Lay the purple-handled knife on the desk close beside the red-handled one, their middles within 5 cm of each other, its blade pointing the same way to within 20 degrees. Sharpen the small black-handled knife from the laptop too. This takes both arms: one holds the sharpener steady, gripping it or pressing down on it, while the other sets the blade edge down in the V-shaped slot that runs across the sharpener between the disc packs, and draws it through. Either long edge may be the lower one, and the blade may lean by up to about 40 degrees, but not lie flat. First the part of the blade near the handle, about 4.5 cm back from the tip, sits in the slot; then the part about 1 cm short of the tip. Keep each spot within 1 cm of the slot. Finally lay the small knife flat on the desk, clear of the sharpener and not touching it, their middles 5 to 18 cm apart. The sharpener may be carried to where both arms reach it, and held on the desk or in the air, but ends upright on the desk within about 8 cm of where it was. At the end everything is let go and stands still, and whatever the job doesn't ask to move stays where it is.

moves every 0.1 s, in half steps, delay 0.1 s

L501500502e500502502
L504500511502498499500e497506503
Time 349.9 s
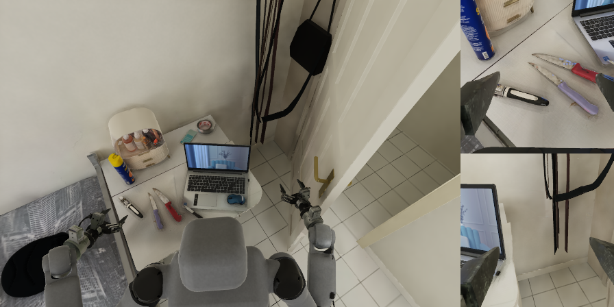C557 R572774388472526592596499529089e585786233 L376774349528556578594500466088e386745207

L507498524505496495500e494510509
L514496536508496492500e490516514
L517496547511496490500e488520518
L521496557513494489500e484524523
L524496561513492487500e483528527
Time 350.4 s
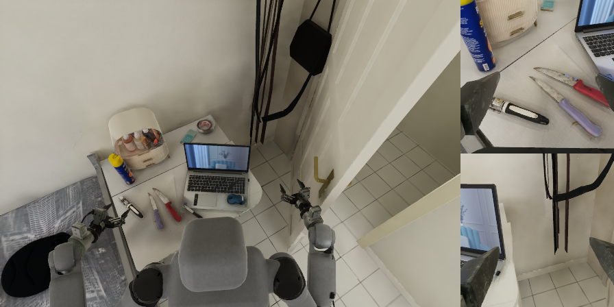C557 R572774388472526592596499529089e585786233 L378773358527549583595497470088e384748210

L527496566512490484500e482530531
L531496569510488482500e479532536
L534498572509488481500e476532540
L539500571507488481500e475532545
L539504569505488481500e474530547
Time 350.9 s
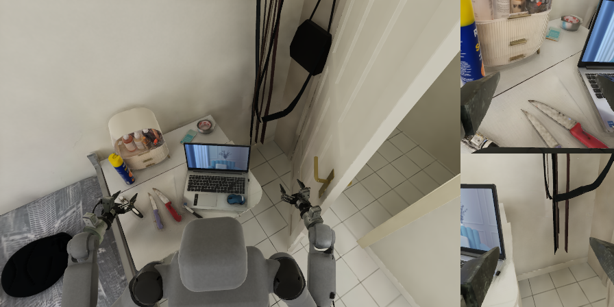C557 R572774388472526592596499529089e585786233 L383772375523537590597485481088e379756219

L542512566501486480500e476528550
L545520562497486479500e475526554
L549528555493486480500e474522556
L548538547488486483500e474518556
L551546535485488484500e474514556
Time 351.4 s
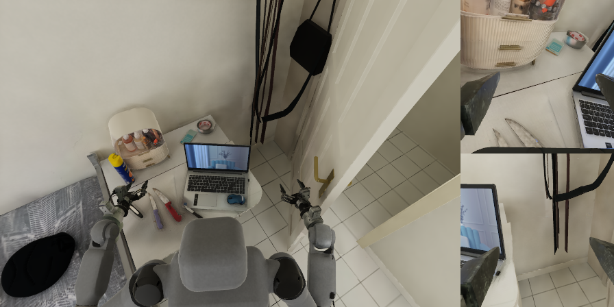C557 R572774388472526592596499529089e585786233 L392778391516536592594467497088e372762232

L552552525480488487500e476508556
L549562512476488490500e476504558
L547564501473490493500e476500556
L542570487470490497500e477498554
L539570476469490501500e478494550
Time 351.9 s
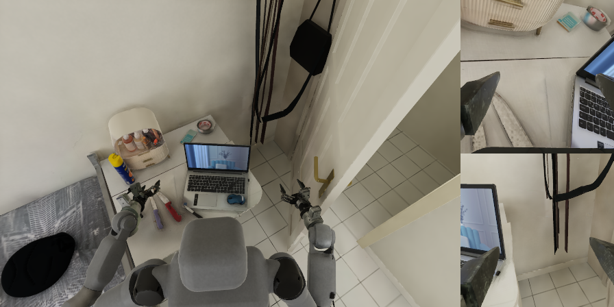C557 R572774388472526592596499529089e585786233 L402794394508554584590460517088e366763246

L531570464468492505500e481490547
L523568454468492507500e482486543
L515564446467492509500e482484541
L508558440469494511500e485484538
L500550438470496513500e486484532
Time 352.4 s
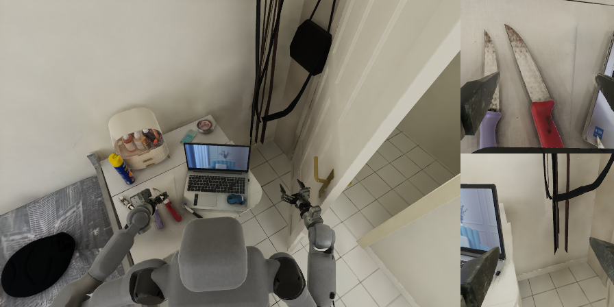C557 R572774388472526592596499529089e585786233 L406812382498577564589473536088e361761257

L495544435470496513500e487484530
L492534440474496514500e490484526
L488526446478496513500e491484520
L489520450481498510500e492486515
L489514460484498508500e493488511
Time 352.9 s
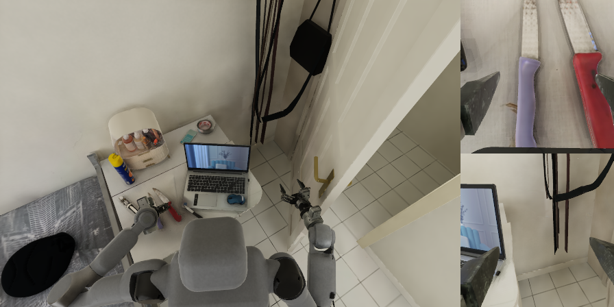C557 R572774388472526592596499529089e585786233 L404822367486589544589493544088e358757263

L490510471488498507500e496492509
L494504484495500505500e497494505
L500502492e498496500
L501502496
hold
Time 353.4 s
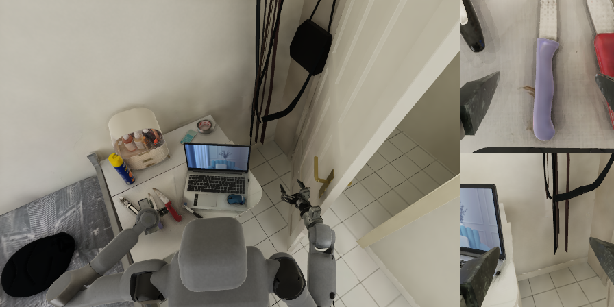C557 R572774388472526592596499529089e585786233 L402823362482591537589500545088e358755265

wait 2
L495506505493504496485
L493512511485506494485
L485514519483506494474
L490516518483506492482e489478536
L486516515485504494475e487468536
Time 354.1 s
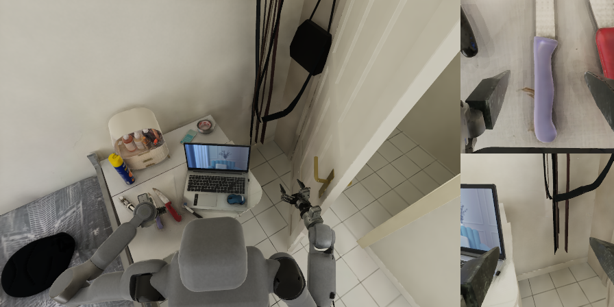C557 R572774388472526592596499529089e585786233 L402826363488595528592500540067e358757269

L483516510486504497482
L492514506489504495489
L495512505495502497493
L495510505e491472510
L498512501e489464512
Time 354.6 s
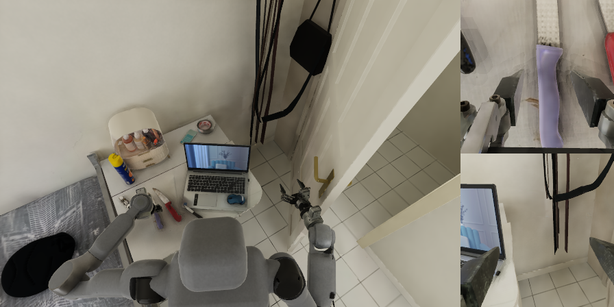C557 R572774388472526592596499529089e585786233 L401829365493598520593499537044e357754274

L494510501
L498512501
L497510503e496482509
L500506502e494480509
L496500501
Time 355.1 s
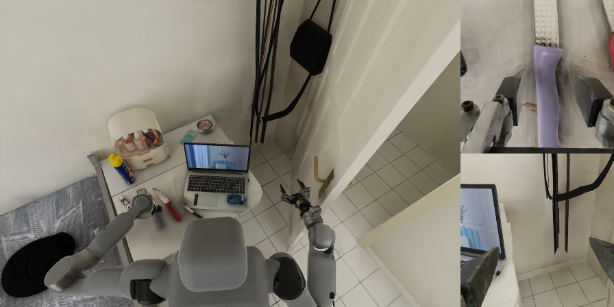C557 R572774388472526592596499529089e585786233 L400832365493598520593499536042e355749276

hold
hold
hold
R482510498498496500500 L500502500500498500483
R464518497498494500500 L500502500500498500483
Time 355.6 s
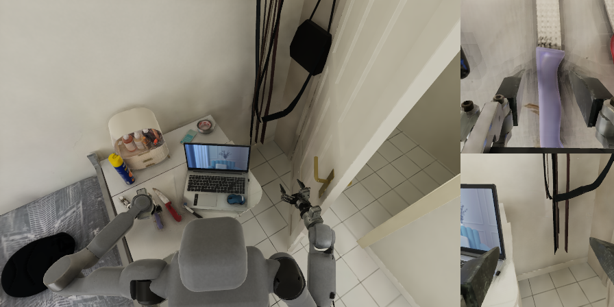C557 R571774388472526592596499529089e586786232 L400832365492598520593500537040e355748277

R450524496499492498500e528470486 L500502500500500500462
R444526495497490497500e538462487 L500500500500500500470e494482507
R437536489495488497500 L500502500500500500480e494478507
R438530491496488499500 L499502498500500500480
R440530492496488499500e531476501 L500490498500500500480
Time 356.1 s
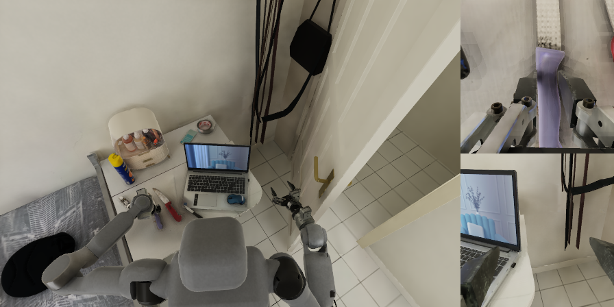C557 R559780387466529590593498536089e590781231 L400832365492598520593500537021e354746278

R442526492497490497500e538472505 L503478497
R439532489495488497500 L513472505500488500490
R441526490496490499500 L519472515502480500490e502502533
R462516495498494500500 L521482515502486499490e501494529
R468510496500494500500e527482508 L515494514502488500490
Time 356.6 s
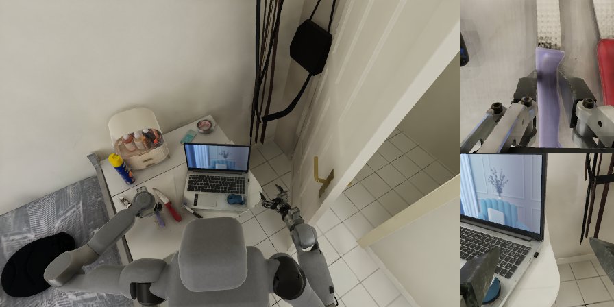C557 R546787385459532586590498543089e596778232 L402827366491598519589500545021e355747281

R472510497500494498500e534476512 L517504514500484500490
R471518493497494497500 L520506513500484500490
R475514494 L514504512500486502490e505498532
R482506496498496500500 L508502508500492502490e498482524
R486502497e520484509 L502504509
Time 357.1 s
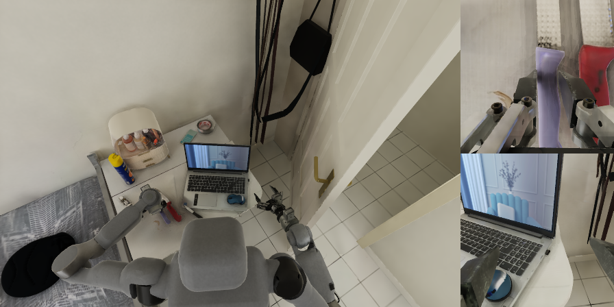C557 R540790384457533584589498546089e600775234 L407828369488598517583500556021e357750287

R492502500e523482508 L501508506502498500490
R490506498 L501508504
R490506498 L501508504500496500490
R492504498 L501510504e496478516
R492502498500498500500e517486506 L499510504e494474515
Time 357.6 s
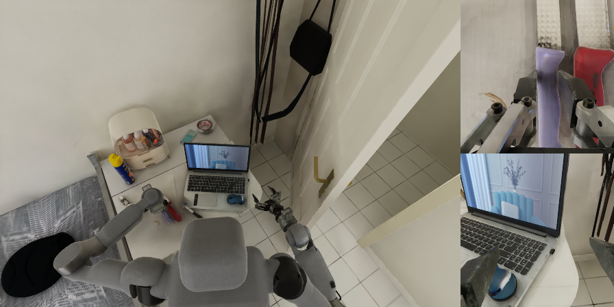C557 R538791384456534583588498547089e603773235 L408830370488598517582499558021e357750289

R494500499e520482509 L495504503
R497504497 L497500503
L497500503
L495500503
L495500503
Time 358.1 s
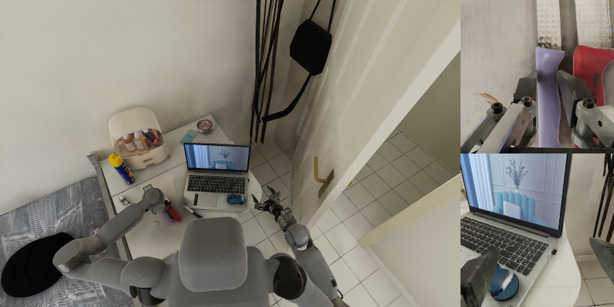C557 R537791384455533583588498548089e605771236 L409831370488598517581500558021e357748291

L495498503
L495498503
L496498501
hold
hold
hold
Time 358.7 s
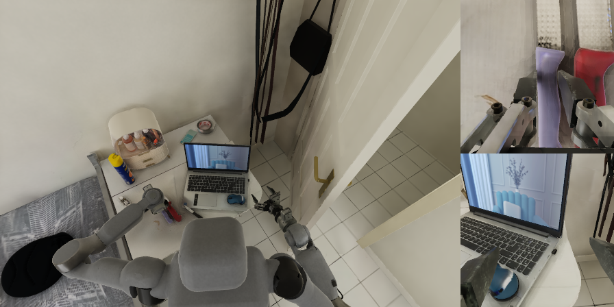C557 R537791384455533583588498548089e605771237 L408831370488598517581500558021e356747291

hold
R476512496498494500500 L500500500502498500514
R453524491497490497500 L500500500500498500510
R439528488497488497492 L502500499500500500508
R435528487497488497492
R433528486497488497491 L498486500e495476505
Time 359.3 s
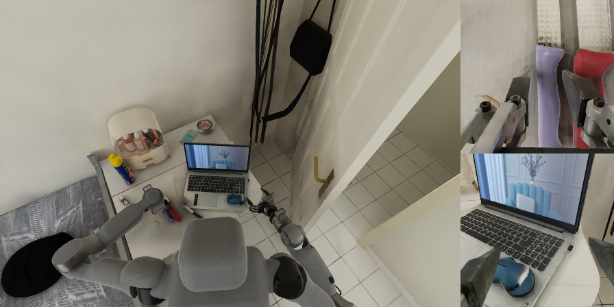C557 R528795382451536579584497554085e607772241 L408831370488598517581500559029e356747291

R433526486496488499495e517508541 L496474501e493470504
R433526486496488499493e518508545 L488466505503498503508
R432526484497486497495 L485468503503498505508
R432524484497486497492 L482472500505496505517
R433522486497488497495 L479474503507494506513
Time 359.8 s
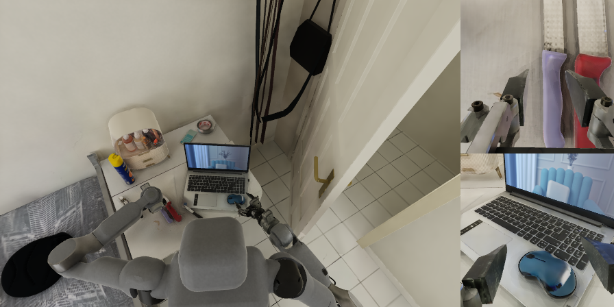C557 R512802378443540572578497562075e610775250 L405825370485597519580501560037e355742291

R433522486497488497493 L468476505510492509516
R431520486496488499495e495524546 L459476507512490511510e492470484
R433520486496488499493e497522549 L450478502512490511506e491468479
R432520484497486497495 L446482503513490513500
R434520484499488498493 L441488504513488513500
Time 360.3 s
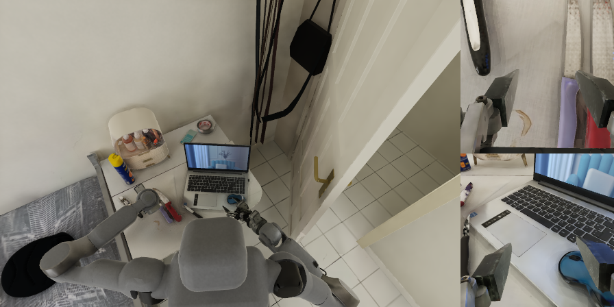C557 R496808374437544564571498570065e608782261 L395819372475593526575501567055e353737286

R432518484498488500495 L444496501513488513500
R430522483496488499492e480528549 L440500500513488513500
R430520483496488499494e481526553 L445504499511488513500
R432520484497488497500 L442506501511488513500
R432520484497488497500 L442510501512488511500
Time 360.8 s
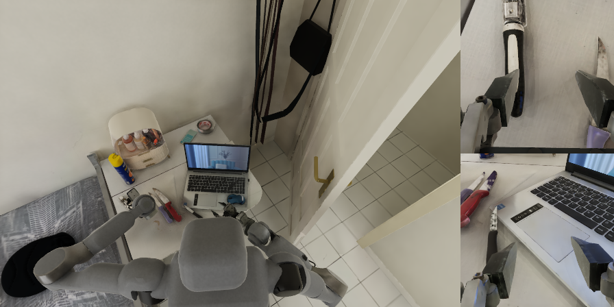C557 R479814369432547556563499577056e603789271 L380818373460585534567501574055e352734280

R434520484498488500500 L442514501512488511500
R442518484498488500500e481516545 L453514499510490511500
R458516488496492499500e492506543 L467514498504492507500
R466512494 L478510499503494505500
R471512493500496500500 L482506500
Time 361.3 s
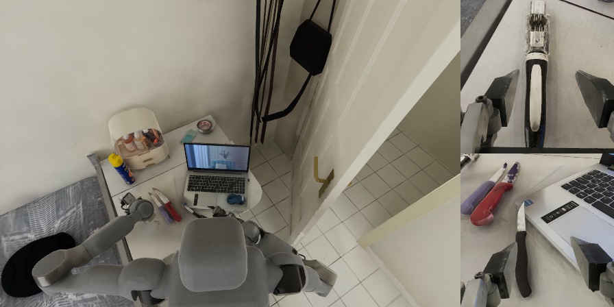C557 R466819365428549549557500582055e597794280 L369820374450578538561500580055e352733278

R473510492e494502525 L488508499
R479508495500496500500e501498531 L488506499
R484508496 L490504500501498502500
R490506500 L490504500
R490504500 L492504498
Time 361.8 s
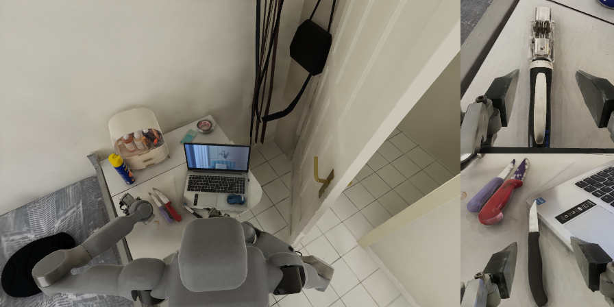C557 R461822363427550547555500584055e596794285 L366821374449577538560500580055e352733278

R488502499e504494528 L492504498
R488502499e506492534 L492504500
R492504498 L490504500
R492504498 L492504500
R496502501 L494504499
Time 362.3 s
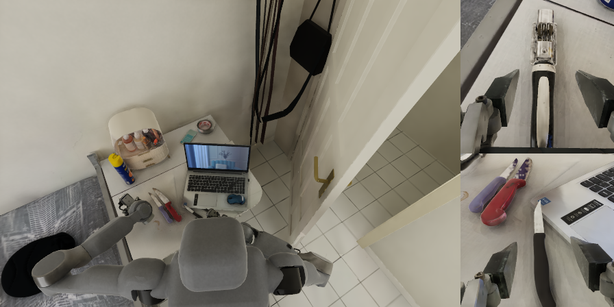C557 R459822363427550547555500584055e596794288 L365821374449577538560500580055e352733277

Re503496515 L497502497
Re503496515
hold
hold
hold
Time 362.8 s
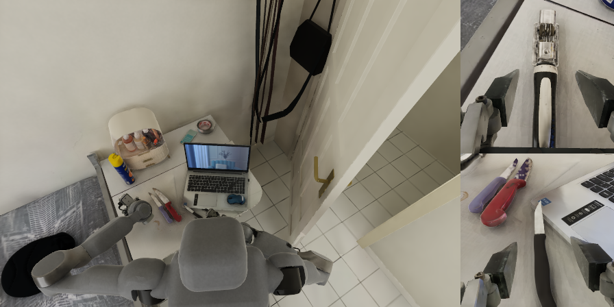C557 R459822363427549548555500584055e597793290 L364821374449577538559500580055e352733277

hold
R496514501498500500486 L495512503500500500495
R492524500498502500486 L492522506500502500495
R490524500500502500489 L490524506
R492514498e502496519 L495514503
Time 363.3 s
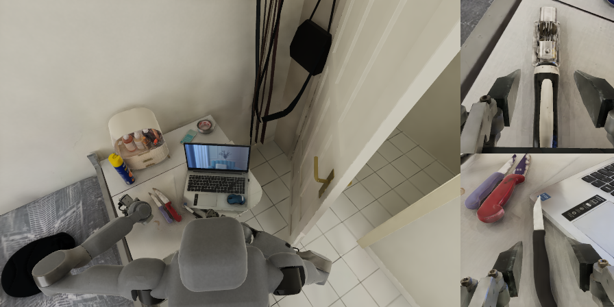C557 R458825363428550548555500583043e596794290 L363824375449577538560500580052e352733278

R497514497500500500492e507490524 L497510503
R498514501500500498493 L499512504
R498514500500500498495 L497512503
R498510500 L500512502501500502500
R498510501e504492517 L499510504
